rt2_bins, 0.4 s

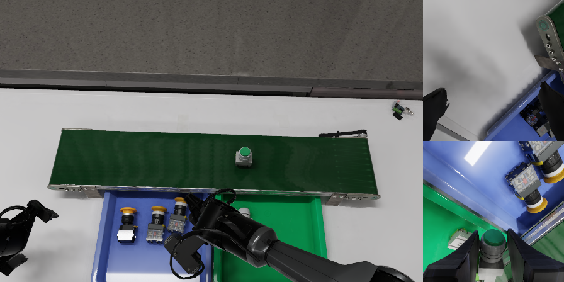R 249 -19 87, 29 4 -96, 68 70 23, 29. L 216 334 93, 31 -19 -93, 75 -56 36, 99. Camera 17 -7 871, 48 -1 -88, 1 -100 2

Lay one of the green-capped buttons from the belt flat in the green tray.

0 135 94 128 141 147 25 255 128 128 128 128 128 128 0
